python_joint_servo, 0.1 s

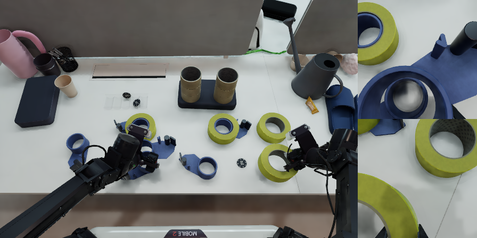R joints -29 72 53 -48 -28 -50, 284 -370 122, 50 24 -83, 43 -90 0, 27. L joints -36 68 51 -33 -10 -10, 286 137 147, 58 -23 -78, -37 -93 0, 75. Camera -8 -1 849, 51 2 -86, 0 -100 -2
right.servo_j([-0.508, 1.258, 0.927, -0.832, -0.491, -0.865])
right.gripper.move(0.027)
left.servo_j([-0.629, 1.183, 0.893, -0.579, -0.177, -0.177])
left.gripper.move(0.075)

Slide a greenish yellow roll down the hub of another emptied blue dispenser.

right.servo_j([-0.339, 1.110, 0.836, -0.821, -0.461, -0.734])
right.gripper.move(0.010)
left.servo_j([-0.401, 1.040, 0.815, -0.621, -0.107, -0.098])
left.gripper.move(0.061)
